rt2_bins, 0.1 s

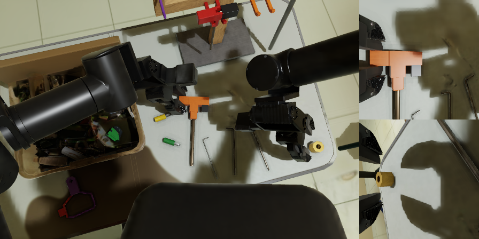R 183 -359 15, -30 -59 -75, 89 -45 -1, 50. L 397 -42 -17, -12 -45 -89, -96 27 0, 26. Camera 156 24 780, 23 -5 -97, -23 -97 0

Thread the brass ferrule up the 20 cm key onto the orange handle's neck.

0 127 127 128 127 129 128 98 128 128 128 128 128 128 255
